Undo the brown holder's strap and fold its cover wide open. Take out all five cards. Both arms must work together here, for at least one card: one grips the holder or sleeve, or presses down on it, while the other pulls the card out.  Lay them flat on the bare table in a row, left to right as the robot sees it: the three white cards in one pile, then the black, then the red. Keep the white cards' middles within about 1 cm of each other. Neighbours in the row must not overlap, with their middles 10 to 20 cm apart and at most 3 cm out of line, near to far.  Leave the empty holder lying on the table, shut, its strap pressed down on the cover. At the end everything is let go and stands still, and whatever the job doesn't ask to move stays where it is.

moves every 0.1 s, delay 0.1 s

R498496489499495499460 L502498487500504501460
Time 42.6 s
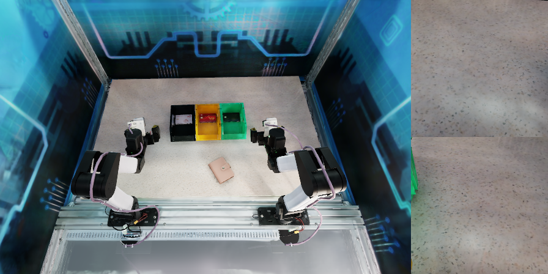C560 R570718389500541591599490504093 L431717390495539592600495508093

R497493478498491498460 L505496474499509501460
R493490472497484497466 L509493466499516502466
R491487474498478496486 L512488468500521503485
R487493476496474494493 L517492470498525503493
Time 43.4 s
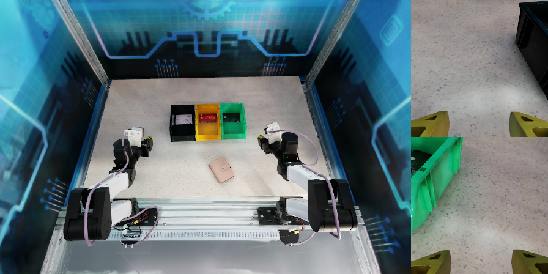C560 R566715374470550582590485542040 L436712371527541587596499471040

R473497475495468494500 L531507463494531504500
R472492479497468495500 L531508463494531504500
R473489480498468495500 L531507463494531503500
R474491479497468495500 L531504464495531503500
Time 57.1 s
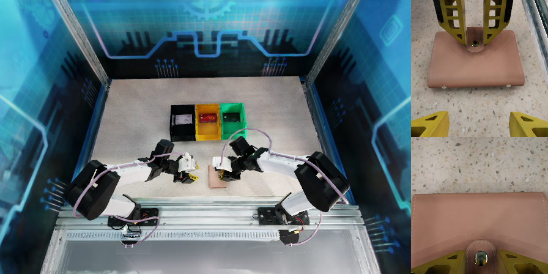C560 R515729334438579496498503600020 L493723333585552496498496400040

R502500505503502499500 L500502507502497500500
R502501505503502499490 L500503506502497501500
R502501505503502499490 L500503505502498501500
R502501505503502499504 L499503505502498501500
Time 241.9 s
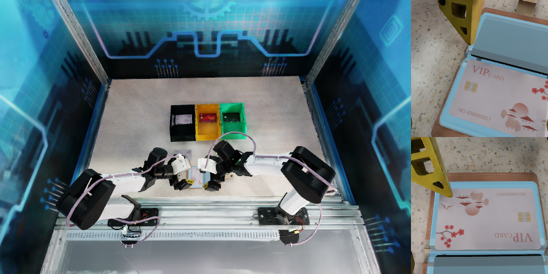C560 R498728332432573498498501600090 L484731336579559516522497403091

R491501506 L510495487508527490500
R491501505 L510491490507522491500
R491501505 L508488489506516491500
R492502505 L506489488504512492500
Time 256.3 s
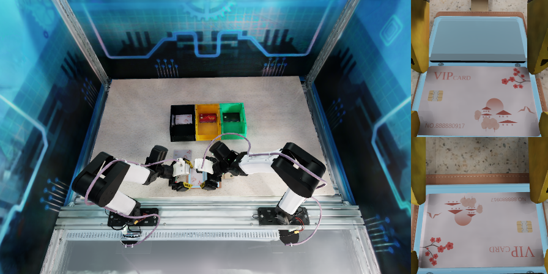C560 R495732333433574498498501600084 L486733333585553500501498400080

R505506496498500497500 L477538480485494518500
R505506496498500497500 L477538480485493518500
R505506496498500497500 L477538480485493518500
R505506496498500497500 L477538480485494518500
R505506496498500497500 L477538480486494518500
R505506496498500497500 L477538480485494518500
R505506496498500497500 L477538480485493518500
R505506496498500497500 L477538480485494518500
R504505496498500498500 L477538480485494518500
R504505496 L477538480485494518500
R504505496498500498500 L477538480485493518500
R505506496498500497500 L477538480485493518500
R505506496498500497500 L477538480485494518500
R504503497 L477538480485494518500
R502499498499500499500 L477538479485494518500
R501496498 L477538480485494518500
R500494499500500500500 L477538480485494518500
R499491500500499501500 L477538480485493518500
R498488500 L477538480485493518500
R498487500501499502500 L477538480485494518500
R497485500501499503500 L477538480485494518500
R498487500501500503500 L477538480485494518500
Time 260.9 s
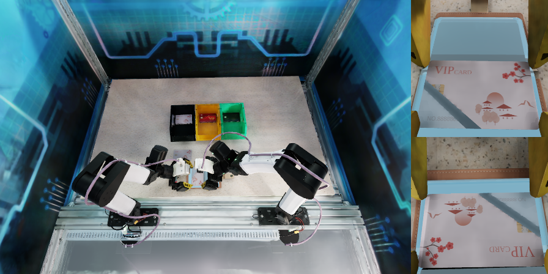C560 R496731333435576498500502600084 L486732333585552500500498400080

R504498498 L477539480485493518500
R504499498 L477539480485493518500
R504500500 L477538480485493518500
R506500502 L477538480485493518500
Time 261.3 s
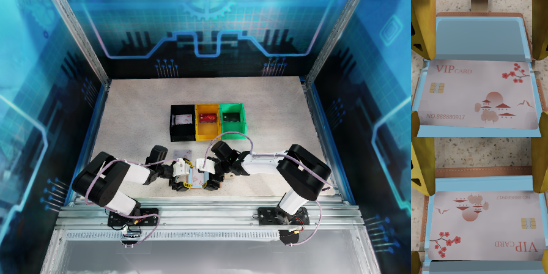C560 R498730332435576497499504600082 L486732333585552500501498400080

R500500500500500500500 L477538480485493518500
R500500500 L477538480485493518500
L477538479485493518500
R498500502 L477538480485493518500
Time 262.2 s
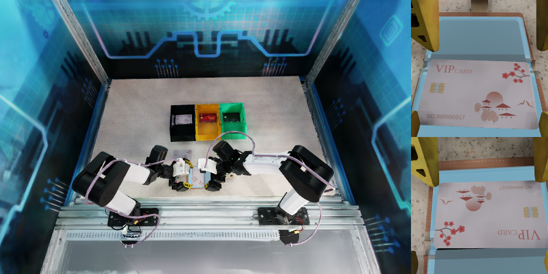C560 R500730331436577496500506600089 L486732333585552500501498400080

R489494507504500504500 L477538480485493518500
R485494510506499505500 L477538480485493518500
R483494511507499506500 L477538480485493518500
R483494511507499506500 L477538480485493518500
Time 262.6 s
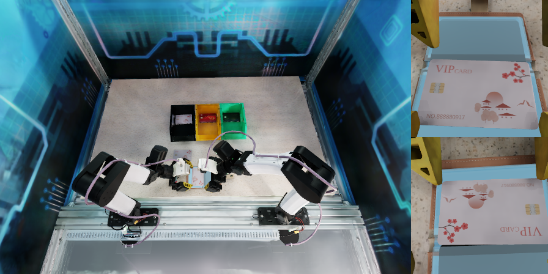C560 R500730331436576496500506600089 L486732333585552500501498400080

R481495512508499507500 L477538480485493518500
R480496513508499507500 L477538480485493518500
R482497512508500506500 L477538480485493518500
R485502511506500504500 L477538480485493518500
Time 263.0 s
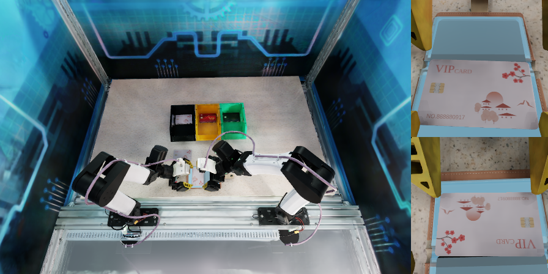C560 R497728332432573498499502600089 L486732333585552500501498400080

R489507509504500502500 L477538480485493518500
R491509509504500501500 L477538480485493518500
R491507509504500501500 L477538480485493518500
R491505509504500501500 L477538480485493518500
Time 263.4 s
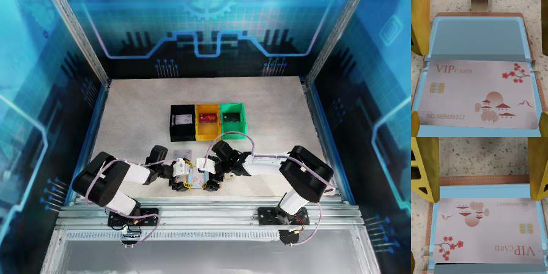C560 R497729332432574497499503600089 L486732333585552500501498400080

R491504509504500502500 L477538479485493518500
R491504509504500502500 L477538480485493518500
R491504509504500502500 L477538480485493518500
R491504509504500502500 L477538480485493518500
R491504509504500502500 L477538480485493518500
R491503509504500502500 L477538480485493518500
R492499508504500502500 L477538480485493518500
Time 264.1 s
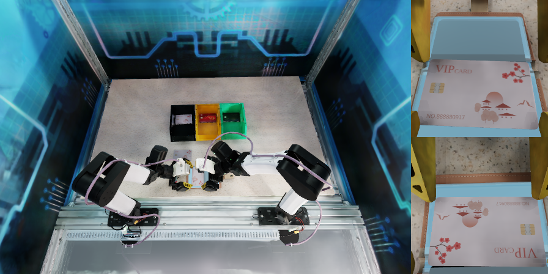C560 R496731333432574497499503600089 L486732333585552500501498400080

R494496507504501502500 L477538480485493518500
R495495506504501501500 L477538480485493518500
R495496505503500501500 L477538480485493518500
R496496505503500501500 L477538480485493518500
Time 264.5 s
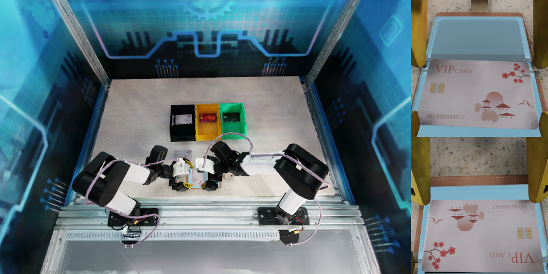C560 R495731333432573498499502600089 L486732333585552500501498400080

R496496505503500501500 L477538480485493518500
R496496505503500501500 L477538480485493518500
R496496505503500501500 L477538480485493518500
R496496505503500501500 L477538480485493518500
R496496505503500501500 L477538480485493518500
R496496505503500501500 L477538480485493518500
R496496504 L477538480485493518500
R497497503 L477538480485493518500
R498499501 L477538480485493518500
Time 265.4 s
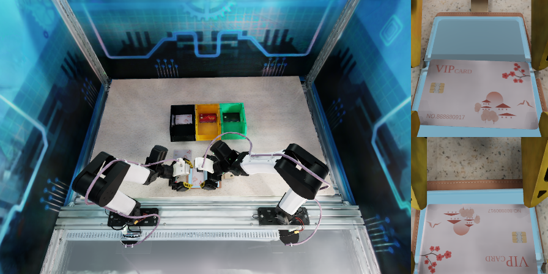C560 R495730334431573500500500600089 L486732333585552500501498400080

L477538480485493518500
L477538480485493518500
R501502499500500499500 L477538480485493518500
R503504498499500498500 L477538480485493518500
R504504497 L477538480485493518500
R503504498 L477538480485493518500
R502504498 L477538480485493518500
R502504498 L477538480485493518500
R502504498 L477538480485493518500
R503503498 L477538480485493518500
R503503498 L477538480485493518500
R502503498 L477538480485493518500
R502503498 L477538480485493518500
R502503498 L477538480485493518500
R502503498 L477538480485493518500
R503503498 L477538480485493518500
R502503499 L477538480485493518500
R502503499 L477538480485493518500
R502502499 L477538480485493518500
R502502499 L477538480485493518500
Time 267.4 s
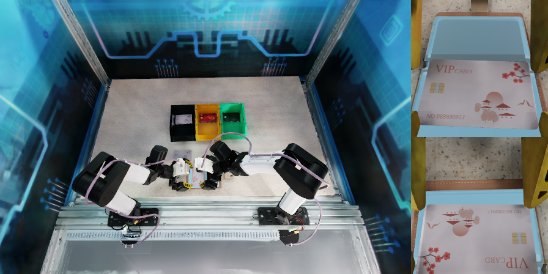C560 R495730334432573500500500600089 L486732333585552500501498400080

R502501499 L477538480485493518500
R502501499 L477538480485493518500
R502501499 L477538480485493518500
R502501499 L477538480485493518500
R502501499 L477538480485493518500
R502501499 L477538480485493518500
R502501499 L477538480485493518500
L477538480485493518500
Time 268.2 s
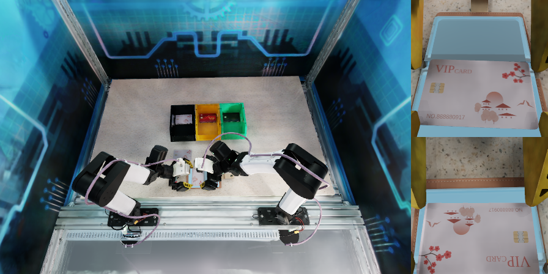C560 R495731334433574499500501600090 L486732333585552500501498400080

L477538480485493518500
L477538480485493518500
R501501500 L477538480485493518500
R501503499499500499500 L477538480485493518500
R502504499 L477538480485493518500
R502505499 L477538480485493518500
R501504499 L477538480485493518500
R501504499 L477538480485493518500
R501503499 L477538480485493518500
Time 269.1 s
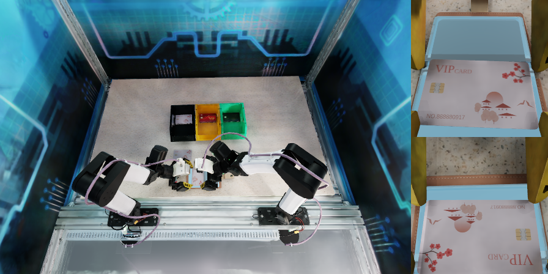C560 R495732333433574499500501600090 L486732333585552500501498400080

R501503500 L477538480485493518500
R501503499 L477538480485493518500
R501503499 L477538480485493518500
R501503499 L477538480485493518500
R501503500 L477538480485493518500
R501503500 L477538480485493518500
R501503499 L477538480485493518500
R501502499 L477538480485493518500
R501502500 L477538480485493518500
R501502500 L477538480485493518500
R501502500 L477538480485493518500
R501502500 L477538480485493518500
R501502500 L477538480485493518500
R501502499 L477538480485493518500
R501502499 L477538480485493518500
L477538480485493518500
L477538479485493518500
R500496501501500501500 L477538480485493518500
R500490503503500502500 L477538480485493518500
R501490504503500502500 L477538480485493518500
R503490505503500501500 L477538480485493518500
R504493503 L477538480485493518500
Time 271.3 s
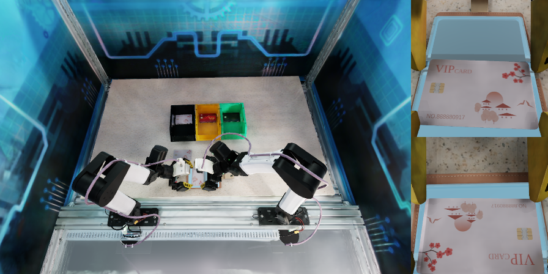C560 R495732333433575499498501600090 L486732333585552500501498400080

R504495501501500500500 L477538480485493518500
R504496501500500499500 L477538480485493518500
R504497500 L477538480485493518500
R502497499 L477538480485493518500
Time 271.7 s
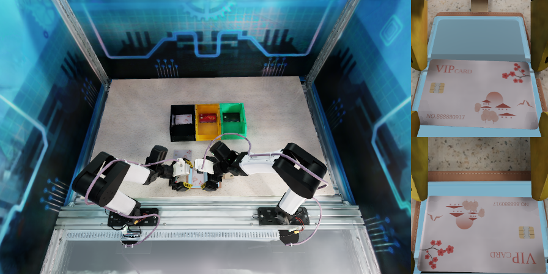C560 R496732333434575498498500600090 L486732333585552500501498400080

R502497499 L477538480485493518500
R502497499 L477538480485493518500
R503497500 L477538480485493518500
R503497500 L477538480485493518500
R503497500 L477538480485493518500
R503497499 L477538480485493518500
R503497500 L477538480485493518500
R503497499 L477538480485493518500
R503497499 L477538480485493518500
R502497499 L477538480485493518500
R503497500 L477538480485493518500
R503497500 L477538480485493518500
R503497500 L477538480485493518500
R502497499 L477538480485493518500
R503497499 L477538480485493518500
R503497500 L477538480485493518500
R503497500 L477538480485493518500
R502497499 L477538480485493518500
R502497499 L477538480485493518500
R502497499 L477538480485493518500
R503497500 L477538480485493518500
R503497500 L477538480485493518500
R502497500 L477538480485493518500
R501497500 L477538480485493518500
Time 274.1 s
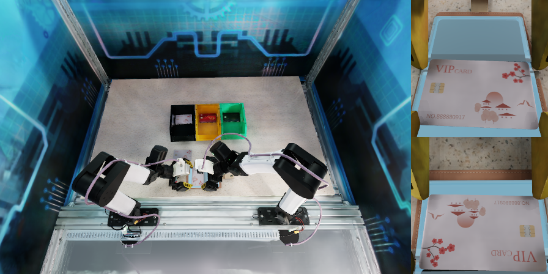C560 R496732333434575498498500600090 L486732333585552500501498400080

R501498500 L477538480485493518500
R502499500498502499500 L477538480485493518500
R502501500496504499500 L477538480485493518500
R503502500496504498500 L477538480485493518500
R503503500496504498500 L477538480485493518500
R503503500497503498500 L477538480485493518500
R503503500498502498500 L477538480485493518500
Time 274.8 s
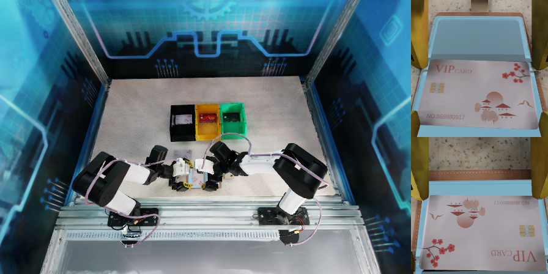C560 R496732333434575498498501600090 L486732333585552500501498400080

R503503500498502498500 L477538480485493518500
R503503500498502498500 L477538480485493518500
R503503500498502498500 L477538480485493518500
R503503500498502498500 L477538480485493518500
R503503500498502498500 L477538480485493518500
R503503500498502498500 L477538480485493518500
R503503499 L477538480485493518500
R502502499 L477538480485493518500
R502502500 L477538480485493518500
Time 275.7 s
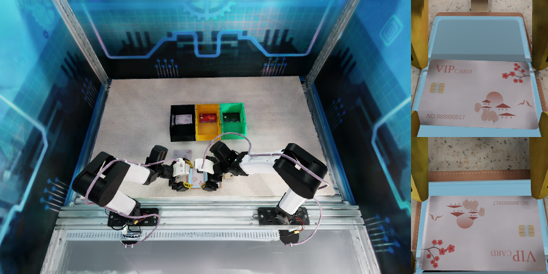C560 R496732333434575498499502600090 L486732333585552500501498400080

R501502499 L477538480485493518500
R501502499 L477538480485493518500
R501502499 L477538480485493518500
R501502499 L477538479485493518500
R502502499 L477538480485493518500
R501502499 L477538480485493518500
R501502499 L477538480485493518500
R501502499 L477538480485493518500
R501502499 L477538480485493518500
R502502499 L477538480485493518500
R502502499 L477538480485493518500
R501502499 L477538480485493518500
R501502499 L477538480485493518500
R501502499 L477538480485493518500
R502502499 L477538480485493518500
R501502499 L477538480485493518500
R502502500 L477538480485493518500
R503501501 L477538480485493518500
R503502502 L477538480485493518500
R504502502499501499500 L477538480485493518500
R504502501 L477538480485493518500
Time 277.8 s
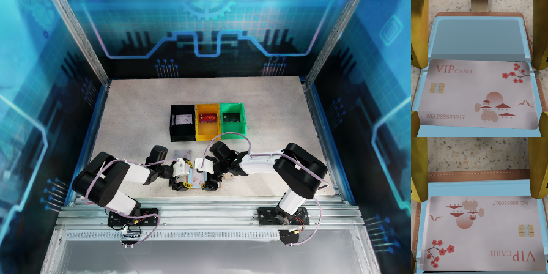C560 R496732333434575498500502600090 L486732333585552500501498400080

R503503501 L477538480485493518500
R503503501 L477538480485493518500
R504503501 L477538479485493518500
R503503501 L477538480485493518500
R504503501 L477538480485493518500
R503503501 L477538480485493518500
R503503501 L477538480485493518500
R504503501 L477538480485493518500
R503503501 L477538480485493518500
R503503501 L477538480485493518500
R504503501 L477538480485493518500
R504503501 L477538480485493518500
R504503501 L477538480485493518500
R504503501 L477538480485493518500
R503503501 L477538480485493518500
R503503501 L477538480485493518500
R503503500 L477538480485493518500
R503503500 L477538480485493518500
R503503500 L477538480485493518500
R503503500 L477538480485493518500
R503503500 L477538480485493518500
R503503500 L477538480485493518500
R503503500 L477538480485493518500
R501501500500500501500 L477538480485493518500
R498498500 L477538480485493518500
R496497499500498503500 L477538480485493518500
R493495498501498504500 L477538480485493518500
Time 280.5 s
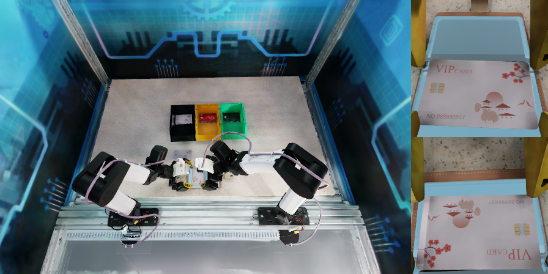C560 R496732334434575499501502600090 L486732333585552500501498400080

R491493499501497505500 L477538480485493518500
R490492498502497505500 L477538480485493518500
R490492498502497505500 L477538480485493518500
R490492499502497505500 L477538480485493518500
R493494499501497504500 L477538480485493518500
R495496499501498503500 L477538480485493518500
R495496498501498503500 L477538480485493518500
R495496498501498503500 L477538480485493518500
R495496498501498503500 L477538480485493518500
R495496498501498503500 L477538480485493518500
R495496498501498503500 L477538480485493518500
R495496498501498503500 L477538480485493518500
R495496499501498503500 L477538480485493518500
R495496499501498503500 L477538479485493518500
R495496499501498502500 L477538479485493518500
R495496499501498502500 L477538480485493518500
R495496499501498502500 L477538480485493518500
R495496499501498502500 L477538480485493518500
R495496499501498502500 L477538480485493518500
R495496499501498502500 L477538480485493518500
R496496499 L477538480485493518500
R496496500 L477538480485493518500
R496497500 L477538480485493518500
R496497500 L477538480485493518500
R496497500 L477538480485493518500
R496496500 L477538480485493518500
R496496500 L477538480485493518500
R496497500 L477538480485493518500
R496497500 L477538480485493518500
R496497500 L477538480485493518500
R496497500 L477538480485493518500
R496497500 L477538480485493518500
R495497497500498502500 L477538480485493518500
R494497495501497502500 L477538480485493518500
R494497495501497502500 L477538480485493518500
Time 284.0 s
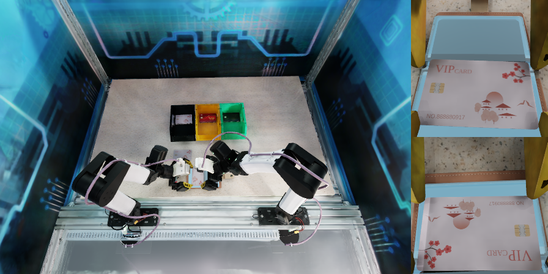C560 R495731333433575498500503600090 L486732333585552500501498400080

R495497497 L477538480485493518500
R498498500 L477538480485493518500
R499499502500500501500 L477538480485493518500
R499499502 L477538480485493518500
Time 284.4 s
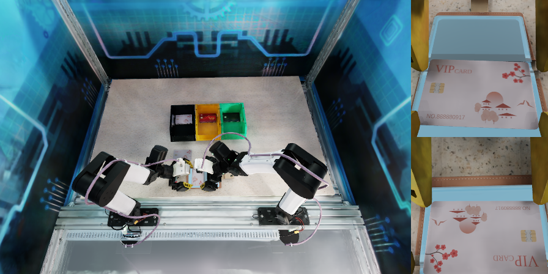C560 R495731332433574497499503600090 L486732333585552500501498400080

R499499502 L477538480485493518500
R499499502 L477538480485493518500
R499499502 L477538480485493518500
R499499502 L477538480485493518500
R499499502 L477538480485493518500
R499499502 L477538480485493518500
L477538480485493518500
L477538480485493518500
L477538480485493518500
L477538480485493518500
L477538480485493518500
L477538480485493518500
R499499501 L477538480485493518500
L477538480485493518500
L477538480485493518500
R501500504502501499500 L477538480485493518500
R502501506503502498500 L477538480485493518500
R503501507503503498500 L477538480485493518500
R503501507503503498500 L477538480485493518500
R503501507503502498500 L477538480485493518500
R502500505503502499500 L477538480485493518500
R501500504502501499500 L477538480485493518500
R501500504 L477538480485493518500
R502500504 L477538480485493518500
R502500504 L477538480485493518500
R502500504 L477538479485493518500
R502500504 L477538480485493518500
R502500504 L477538480485493518500
R502500504 L477538480485493518500
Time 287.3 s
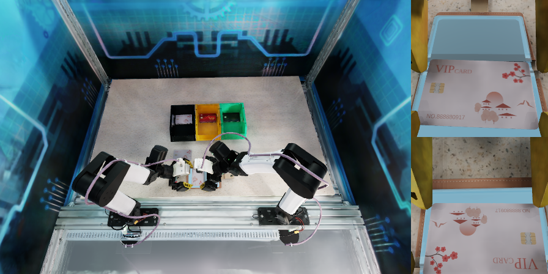C560 R495731333433574497498502600090 L486732333585552500501498400080

R501500503 L477538480485493518500
R501500503 L477538480485493518500
R501500503 L477538480485493518500
R501500503 L477538480485493518500
R501500503 L477538480485493518500
R501500503 L477538480485493518500
R501500502 L477538480485493518500
L477538480485493518500
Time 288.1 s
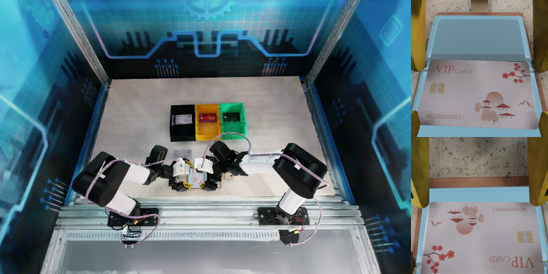C560 R495731333433574498499501600090 L486732333585552500501498400080

L477538480485493518500
L477538479485493518500
L477538480485493518500
R502502498 L477538480485493518500
R504504497498500498500 L477538480485493518500
R505505496498500498500 L477538480485493518500
R505506496498500498500 L477538480485493518500
R504507496498500498500 L477538480485493518500
R503507497498500498500 L477538480485493518500
R503507497498500498500 L477538480485493518500
R503507497498500498500 L477538480485493518500
R503507497 L477538480485493518500
R503506497 L477538480485493518500
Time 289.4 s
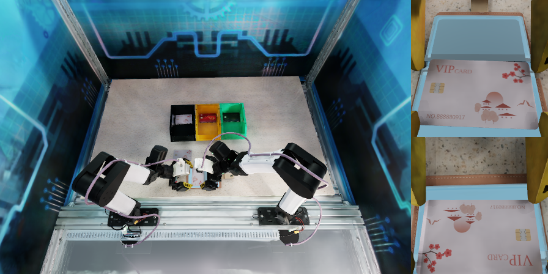C560 R495732334434575499499501600090 L486732333585552500501498400080

R503506497 L477538480485493518500
R503505498 L477538479485493518500
R502505498 L477538480485493518500
R502505498 L477538480485493518500
R502504497 L477538480485493518500
R502504498 L477538480485493518500
R502504498 L477538480485493518500
R502504498 L477538480485493518500
R502504498 L477538480485493518500
R502504498 L477538480485493518500
R502504498 L477538480485493518500
R502504498 L477538480485493518500
R502504498 L477538480485493518500
R502504498 L477538480485493518500
R502504498 L477538480485493518500
R502504498 L477538480485493518500
R502504498498500499490 L477538480485493518500
R502504498498501499490 L477538480485493518500
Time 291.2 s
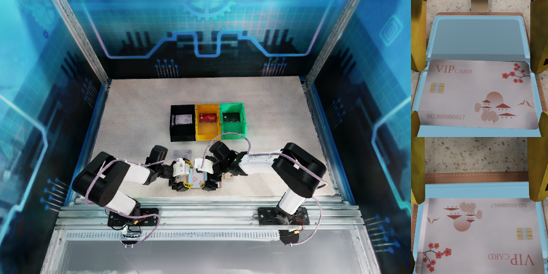C560 R495732334434575499499501600085 L486733333585552500501498400080

R502504497498500499495 L477538480485493518500
R502503497 L477538479485493518500
R502503497 L477538480485493518500
R502503497 L477538480485493518500
R502503497498501499507 L477538480485493518500
R502503497 L477538480485493518500
R502503497 L477538480485493518500
R502503497 L477538480485493518500
R503503497 L477538480485493518500
R502503497 L477538480485493518500
R502503497 L477538480485493518500
R502503497 L477538480485493518500
R503503497 L477538480485493518500
R503503497 L477538480485493518500
R502503497 L477538480485493518500
R502503497 L477538480485493518500
R502503497 L477538480485493518500
R502503497 L477538480485493518500
R503503497 L477538479485493518500
R502503497 L477538480485493518500
R502503497 L477538480485493518500
R503503497 L477538480485493518500
R503503497 L477538480485493518500
R502503497 L477538480485493518500
R502503497 L477538480485493518500
R503503497 L477538480485493518500
R503503497 L483526485490495513500
R502503497 L489515490493497509500
R503503497 L490515490494497509500
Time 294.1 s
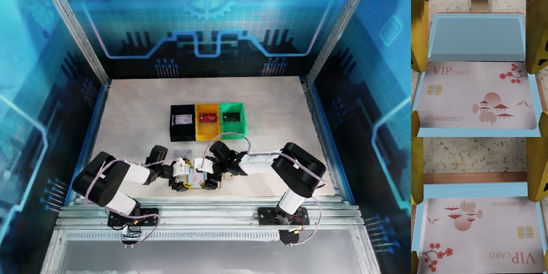C560 R495732334434575499499501600084 L486732333585553500501498400080

R502503497 L494507494496498505500
R502503497 L499500498499499502500
R502503497 L502495501501500500500
R503503497 L503493502
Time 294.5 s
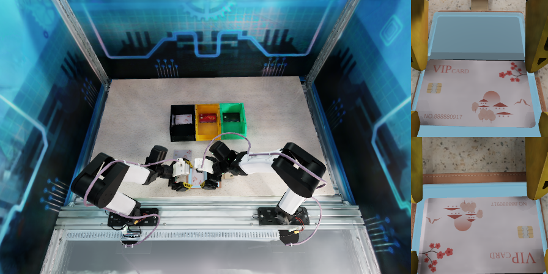C560 R495732334434575499499501600084 L485732332585553500501498400080

R503503497 L500491505503500497500
R503503497 L497489507505499496500
R502503497 L497489507506499495500
R502501497499500498500 L499490504505501496500
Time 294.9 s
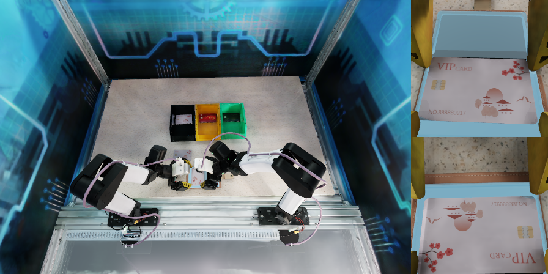C560 R495732334434575499499501600084 L484732334585553503503500400080

R502499499 L501494499503502496500
R501497500499501497500 L501497497501502497500
R501495500499501497500 L501498497
R500493501499501495500 L501499497
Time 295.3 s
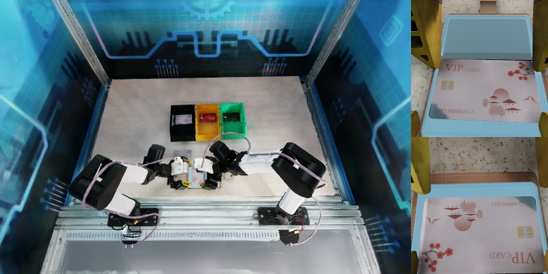C560 R495732334434575498500503600084 L484731334585552503503501400080

R501493501500500494500 L501499497
R501493500501500493500 L501499497
R501494500501500493500 L501499497
R501494500502500493500 L501499497
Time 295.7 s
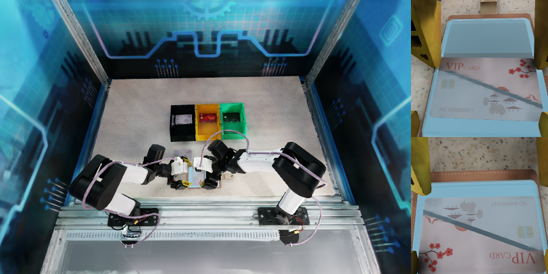C560 R495731334438579497500504600084 L484731335586552503503501400080

R501494500502500493500 L501499497
R501495500502500495500 L501499497
R501495500502500496500 L501499497
R501496501 L500500497
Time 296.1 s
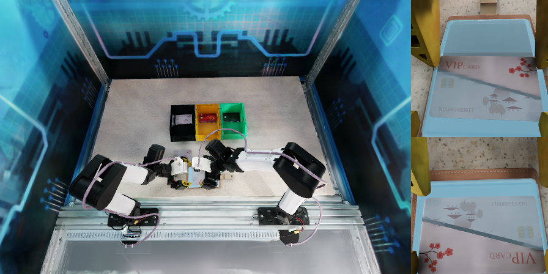C560 R495731334441581497501504600084 L484731334586551503502501400080

R500495501 L500500498
R499495501
R499495501
R499495500
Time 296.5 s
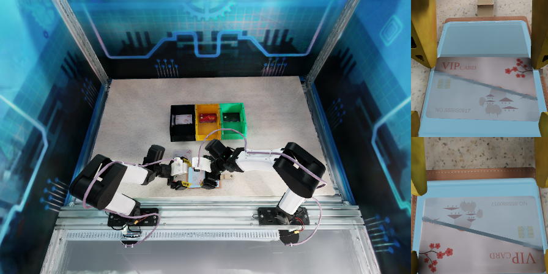C560 R495731334442581498501504600084 L484731334587550502502501400080

R499494500
R499494501
R499495500
R499495501
R499495501
R499494501
R499494501
R499494501
R499494501
R499494501
R499495501
R499495501
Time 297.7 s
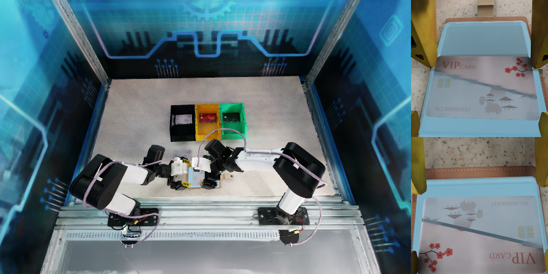C560 R496731334443582498501503600084 L484731334587550502502501400080

R499495501
R499495501
R499495501
R498495501
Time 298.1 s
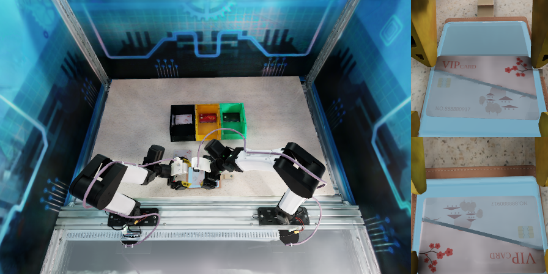C560 R496731334443582498501503600084 L484731334587550502502501400080

R498495501
R498495501
R498495501
R498495501
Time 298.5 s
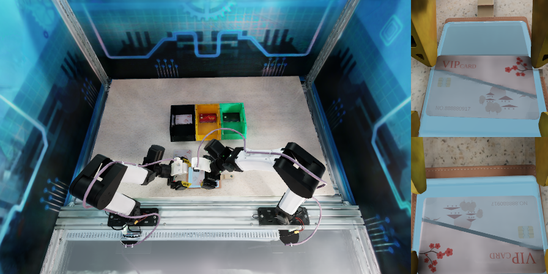C560 R496731334444583498501503600084 L484731334587550502502501400080

R498495501
R498496501 L503499500
R498496501 L507499501
R499496501 L506499501
R499496501 L505500502
R499497501 L503500501
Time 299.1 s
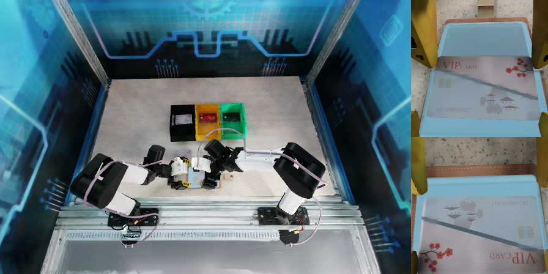C560 R496731334444583498501503600084 L485731334587550502501502400080

R499497501 L503501501498499501500
R499497501 L502503500497499502500
R499497501 L502505499496499502500
R499497501 L502505499496499502500
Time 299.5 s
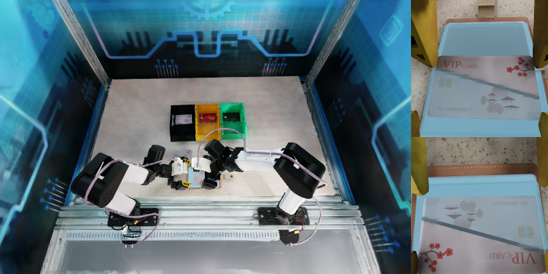C560 R496731334444583498501503600084 L485731334587550502501501400080

R499497501 L502506498496499502500
R498496501 L502506498496499503500
R498496500 L501507498496499503500
R498496501 L501508497495499503500
